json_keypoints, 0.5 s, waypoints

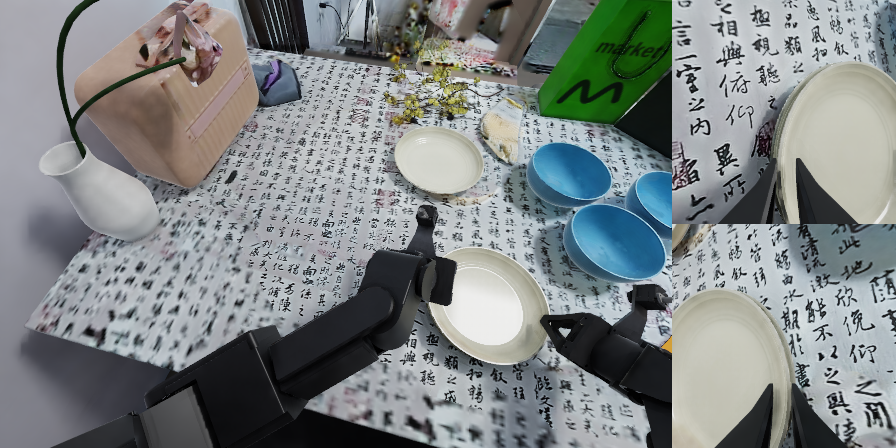R 316 -318 51, 59 12 -80, -39 -82 -41, 14. L 398 -143 48, 29 -53 -80, -38 -83 41, 14. Base. Camera 218 24 543, 50 0 -87, 0 -100 0
{"right": {"points": [244.9, -333.0, 146.9, 322.5, -304.5, 58.3, 309.4, -332.4, 44.3]}, "left": {"points": [363.2, -79.6, 144.4, 391.0, -156.9, 55.3, 404.1, -128.4, 41.2]}, "base": [0.0, 0.0, 0.000]}

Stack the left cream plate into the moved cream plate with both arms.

{"right": {"points": [239.6, -349.0, 211.2, 329.4, -297.7, 135.4, 294.7, -372.1, 97.7]}, "left": {"points": [373.4, -62.6, 209.7, 392.6, -163.4, 132.8, 426.6, -88.2, 95.9]}}
